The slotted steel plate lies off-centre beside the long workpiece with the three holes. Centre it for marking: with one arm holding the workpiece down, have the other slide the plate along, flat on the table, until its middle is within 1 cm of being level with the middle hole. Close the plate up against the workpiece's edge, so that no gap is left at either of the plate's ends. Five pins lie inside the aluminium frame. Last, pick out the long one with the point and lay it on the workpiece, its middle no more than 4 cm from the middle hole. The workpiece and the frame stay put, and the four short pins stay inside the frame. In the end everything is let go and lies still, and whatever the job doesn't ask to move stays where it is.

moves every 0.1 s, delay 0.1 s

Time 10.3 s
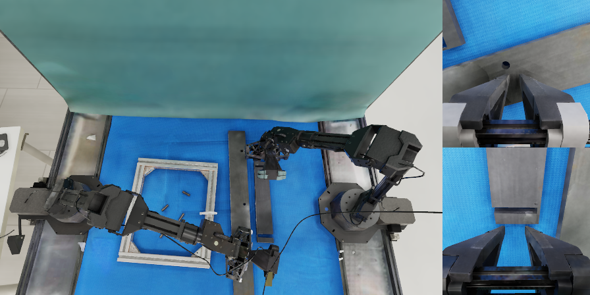C567 R541739336497600498400497499023 L522738251520598493472499404010

R504512494497499496500 L497510501
R505512489497499497500 L496510501
R506513484497500497500 L496510501
R506513482497500497500 L496510501
R506513481497499497500 L496510501
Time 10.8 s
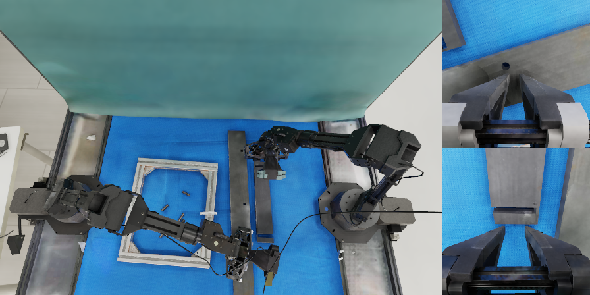C567 R541739336496600498400496499022 L522738251521598493472499404010

R506513478497499496500 L496510501
R506512475497499496500 L496510501
R506513473496498495500 L496510501
R506513475496498496500 L496510501
R506513479496499495500 L496510501
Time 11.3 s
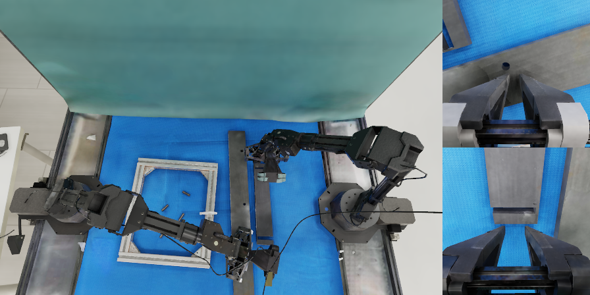C567 R541740334495600499400495499022 L522738251521598493472499404010

R507513481496499495500 L496510501
R507513481496499495500 L496510501
R507513481496498495500 L496510501
R507513481496498495500 L496510501
R507513481496498495500 L496510501
R507513481496498495500 L496510501
R507513481496498495500 L496510501
R506502490494498495493 L494513501
R505491499493498495493 L493515502
R514488489492498496490 L493515503
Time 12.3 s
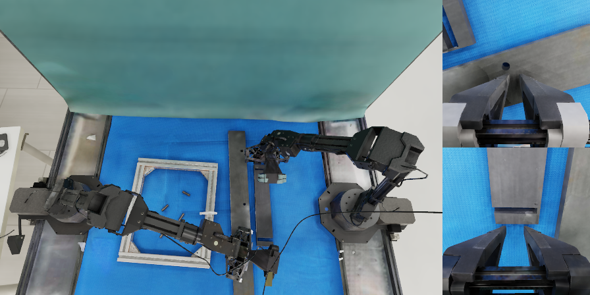C567 R541739332497600496400497498018 L522738251521597492472499404010

R524489482493500498493 L493515502501500503500
R527493477494500498500 L493515502501500503500
R527503468494500497500 L493514502501500503500
R524510462494500497500 L494514502501500503500
R522514457494499498500 L494514502501500503500
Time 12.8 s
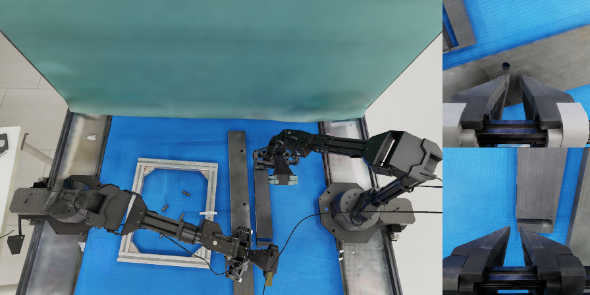C567 R549734325498599489400498497010 L522738251522597492472499404010

R517512467495499497500 L493514502501500504500
R514513466495499497495 L493514502501500504500
R513515462495499497495 L493515502501500504500
R511514464495499497500 L493515502501500504500
R508515462495499497500 L493515502501500504500
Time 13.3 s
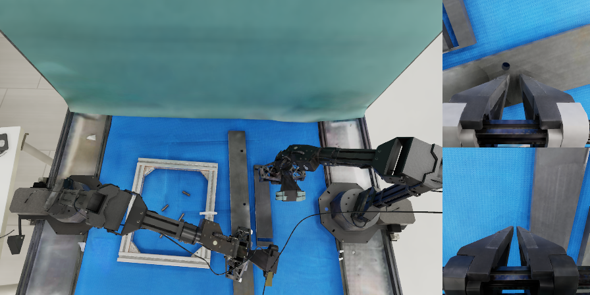C567 R553737311498599484400497495003 L522738251522597492472499404010

R507516459495500497500 L493515502501500504500
R507514467495500496500 L493515501501500504500
R501511477496500496500 L493515501501500504500
R495511484497501495500 L493515502501500504500
R490510485498500496500 L493515502501500504500
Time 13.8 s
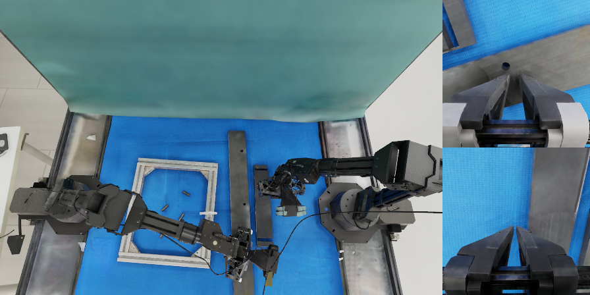C567 R551740299498598479400497495002 L522738251522597492472499404010

R487508486499500497500 L493515502501500504500
R493507490499500497500 L493515501501500504500
R491507491499500497505 L493515502501500504500
R490507492499500497505 L493515502501500504500
R489507492499500498505 L493515502501500504500
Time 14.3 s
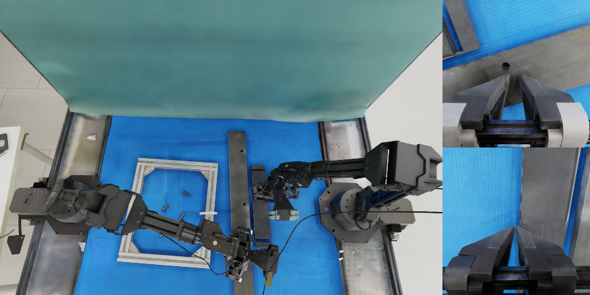C567 R546740296499598479400498495001 L522738251522597492472499404010

R494506492499500498505 L493515502501500504500
R495506493499500498505 L493515501501500504500
R494506494499500498505 L493515502501500504500
R492506494499500498505 L493515502501500504500
R492506495499500498505 L493515502501500504500
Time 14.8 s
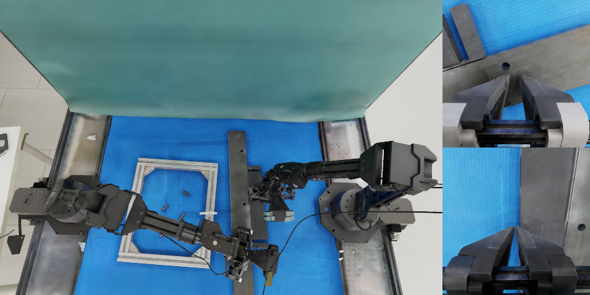C567 R543740295500598478400499495001 L522738251522597492472499404010

R490506495499500499505 L493515502501500504500
R491506495499500499505 L493515502501500504500
R491506495500500500505 L493515502501500504500
R491507495500500501506 L493515502501500504500
R492507495500500501506 L493515502501500504500
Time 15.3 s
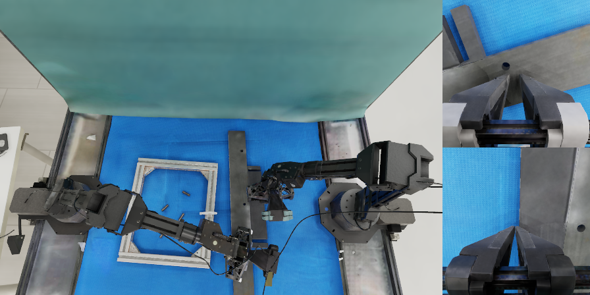C567 R543740295502597477400501495000 L522738251522597492472499404010

R491506495500500501506 L493515502501500504500
R491506495500500501506 L493515501501500504500
R492507495500500501506 L493515502501500504500
R491507495500500501506 L494515502501500503500
R502497499500500501506 L493515502501500504500
R514489503500500501506 L493515502501500504500
R521477519500500501506 L491497502501493505500
R530474534 L489480503500485506500
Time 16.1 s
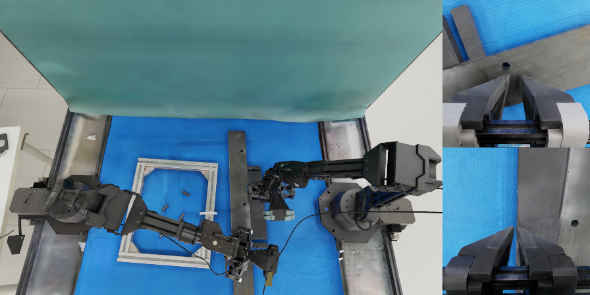C567 R543736297498598479400497494002 L522738251522597492473499404010

R529479537499501496500 L484468504500480506500
R525485532498501496500 L484457503499479503500
R515493518498500497500 L491460501499486499500
R511495516499500497500 L481471502499486500500
R511496518 L470478505499483502500
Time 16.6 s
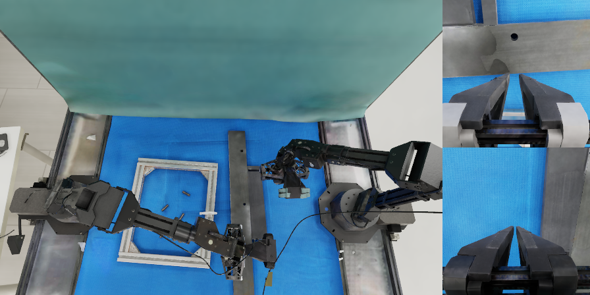C567 R553727310499598479400498495002 L515729253515599496499497400010

R509498514 L476481505500487501500
R509499515 L474486505500488500500
R508498516 L468490506500486500500
R508498515 L467491506499486501500
R509498517 L465492507499485501507
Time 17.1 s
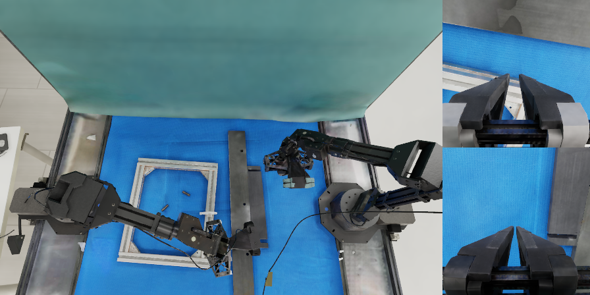C567 R556723318500598480400499494002 L501725257511599499524496403010

R509498518 L462494507499484501507
R509499516 L465495507499486501500
R510499516 L464496507500486502500
R509499517 L461497508500484502500
R509500517 L464498507500486502500
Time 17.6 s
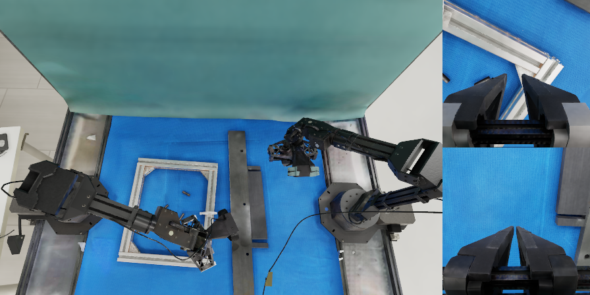C567 R559721325500598480400498494002 L487724260508600499544496410016

R509501517497501498500 L463501507500486502506
R509500517497501498500 L461503508499484502506
R509501516497501498500 L465504508499486502500
R509501516498500497500 L465507508499485503500
R508501516498500497500 L465510508500485503500
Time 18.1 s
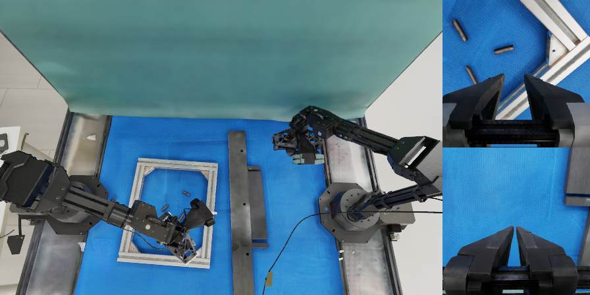C567 R563718333499598480400498495002 L471725263506600499564496423022

R508502514497500498500 L467510507500486503500
R506504509497500498500 L477508504500491502500
R505504508497500498500 L480508503500493502506
R505504507497500498500 L482509503500493502506
R505504507498501498500 L482509504500494503500
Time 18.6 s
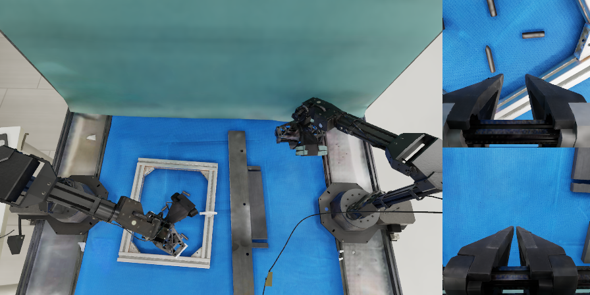C567 R565716339500598480400499494002 L461727266504600499576496435026

R505504506498501498500 L485508503501495503500
R504505504497500498500 L487507503501495503500
R504505504497500498500 L488507503501495502500
R503505504497500498500 L488507503500496502500
R503505504498500498500 L488507502500496502500
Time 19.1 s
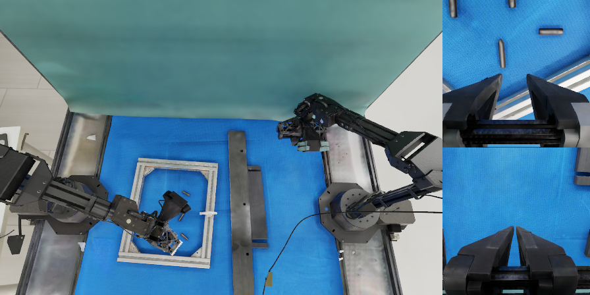C567 R567715341500598480400499495002 L456729267503600499580497440028

R503506504498500498500 L488506502501496502500
R503506502497500498500 L491506503501497502500
R502507500497500498500 L494505502
R502507499497500498500 L495504501
R501507499497500498500 L495504502
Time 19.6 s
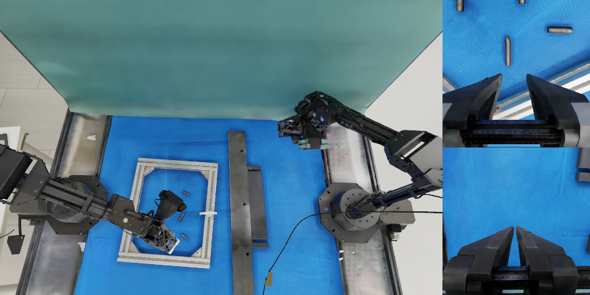C567 R567715343500598480400499495002 L454730267503600498582497443028

R501507499497500498500 L496504502
R501505499 L497504501
R501503500 L498503501
R501501500 L498503501
L498503501
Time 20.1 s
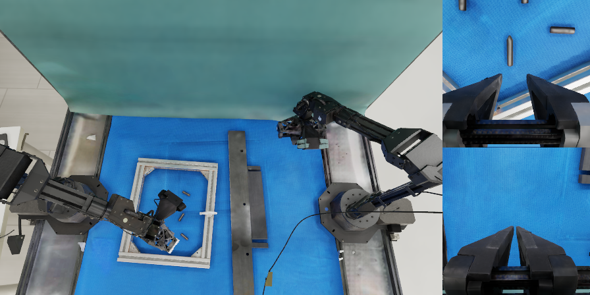C567 R568716343502598478400500495002 L454730268502600499583498444028

L499502500
hold
hold
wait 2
L501509503
L502517505500501500500
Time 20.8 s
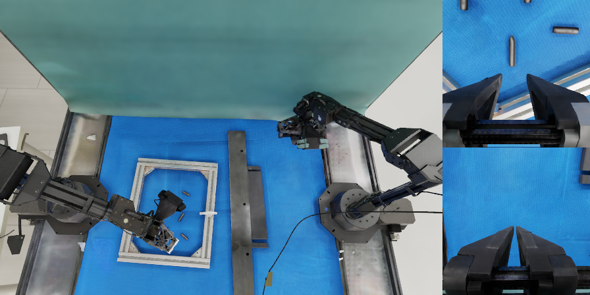C567 R568717343502597478400501495002 L453731268501600499583499444028

L501519507
L501517507
L501514506
L500513505
L500509505
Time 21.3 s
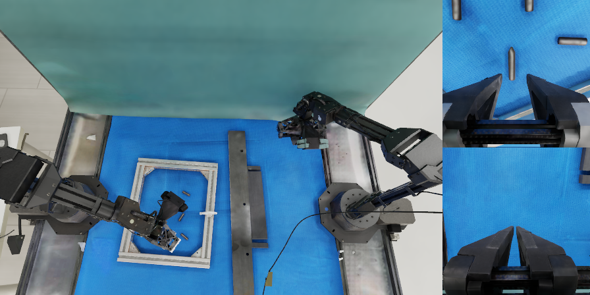C567 R568717343502597478400501495002 L454738269501600499582499443028

L500508504
L500509504
L499509503
L499509504
L499506504
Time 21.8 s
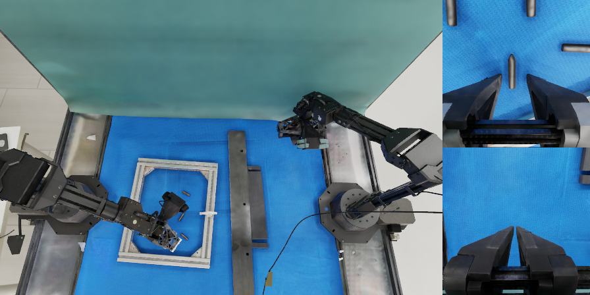C567 R568717343502597478400501495002 L454742269501600499582499443028

L500503503
L500502503
L500502503
L500502503
L500502503
L500502503
L500502503
L500502503
L500502503500501500478
L500502503500501500478
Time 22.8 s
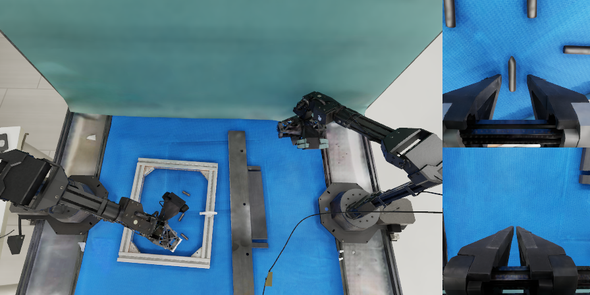C567 R568717343502597478400501495002 L454743269501600499582499443023

L500502503500500500489
L499502502
L499502502
L499502502
L500489503
L500477503
L501465502
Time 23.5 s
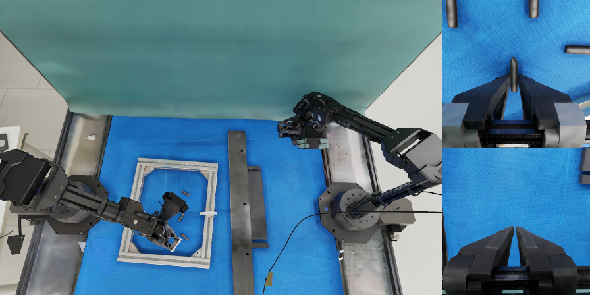C567 R568717343502597478400501495002 L453742270500600500582500443007

L504460501
L506471500
L506484500
L505492500
L506493500
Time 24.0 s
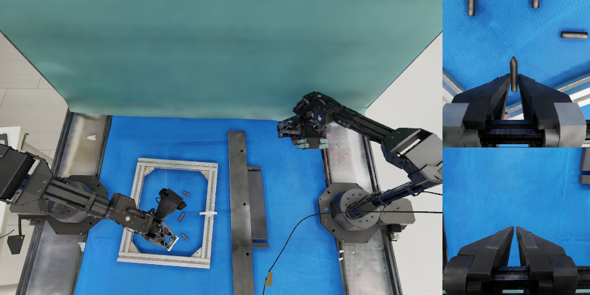C567 R568717343502597478400501495002 L452732270499600500582501443007

L506493501
L504495501
L503497501
L502499500
hold
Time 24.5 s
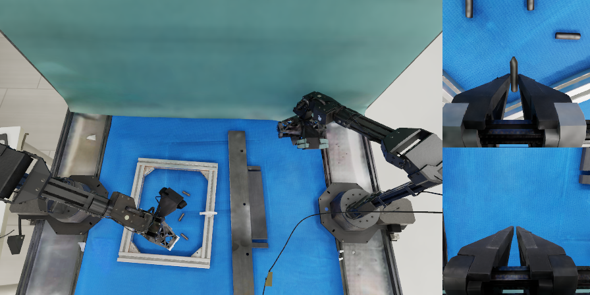C567 R568717343502597478400501495002 L453731270501600499582499443007

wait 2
L510496511
L519492522
L521492526500497500500
L522493527500497501500
L523493527
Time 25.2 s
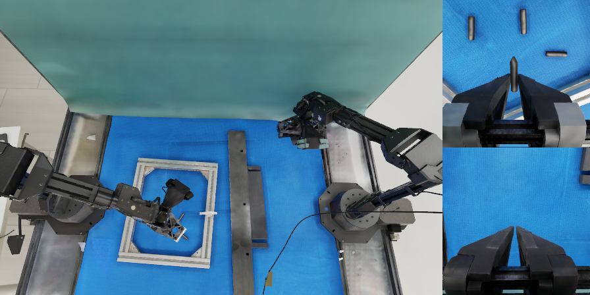C567 R568717343502597478400501495002 L460727276502600499582498443007

L525493529500498501500
L517496521
L519497519500498501500
L524496519500498501500
L530495525
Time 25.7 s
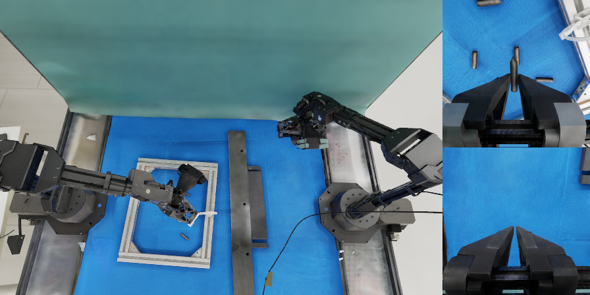C567 R568717343502597478400501495002 L470723286502600499583498445007

L521497518
L523499514500498501500
L530500511
L537500513500498501500
L526500511
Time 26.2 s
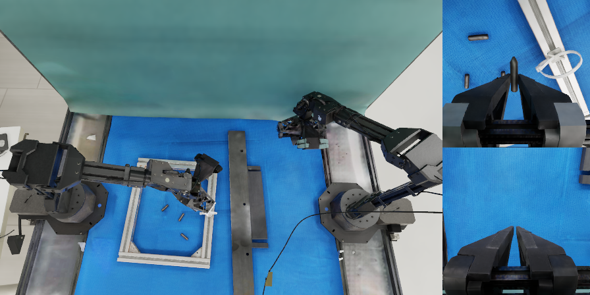C567 R568717343502597478400501495002 L482721294502600499585498447007

L527502506
L533504503500498501500
L541504502
L528503501
L528504500
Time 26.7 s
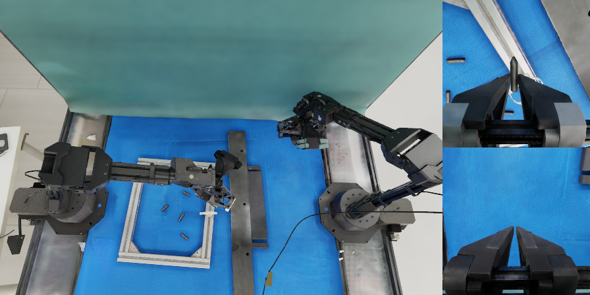C567 R568717343502597478400501495002 L496722296501600499585499448007

L534504499500497499500
L540505499500497499500
L528503498
L526510496
L528514494500498500500
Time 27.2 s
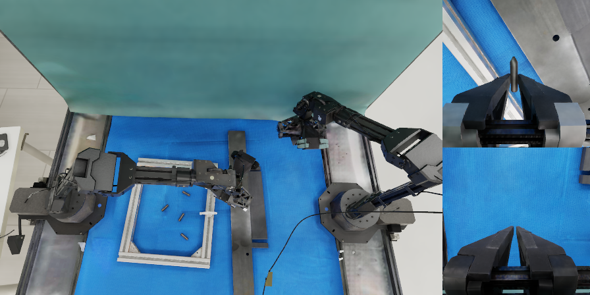C567 R568717343502597478400501495002 L510724296501600499587499450007

L526515494
L518516492
L513515491
L509514492
L508511493
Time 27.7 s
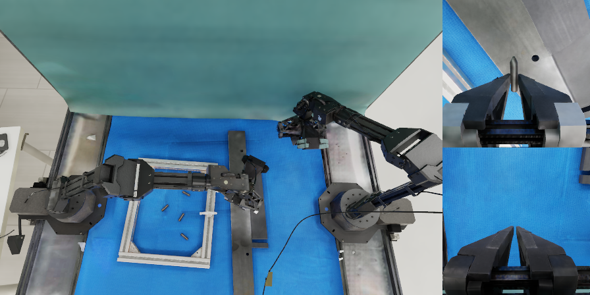C567 R568717343502597478400501495002 L518733295500600499587500451007

L506508493
L505506494
L504505494
L503505494
L504505495
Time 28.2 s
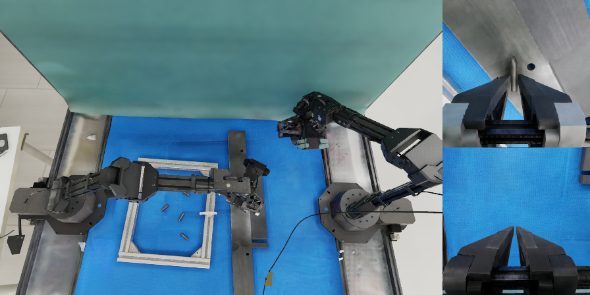C567 R568717343502597478400501495002 L519737295500600499587500451007

L503506495
L503503494
L502502494
L501502494
L501502494
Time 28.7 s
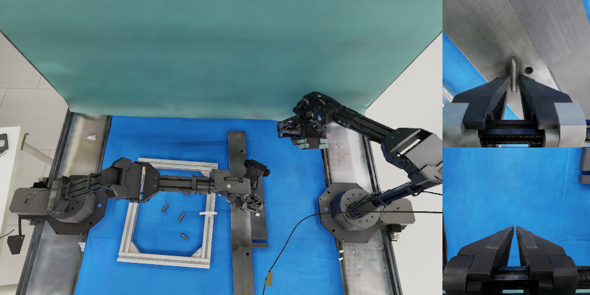C567 R568717343502597478400501495002 L520739295500600499587499451007

L501502494
L501502494
L501502494
L501502494
L500502495
L500502495
L500502495500501500516
L500502495500501500516
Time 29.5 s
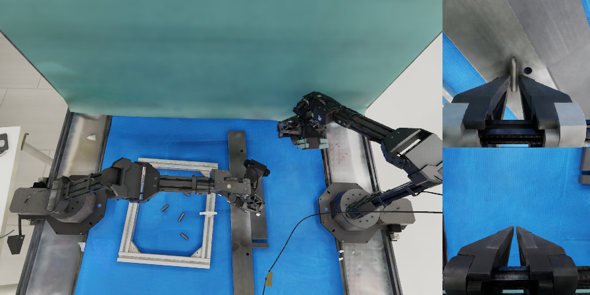C567 R568717343502597478400501495002 L520739294501600499588499452009

L499502496500500500510
L497502499
L497502500
L497502500
L497502500
L495481499
L493461499
L480444497
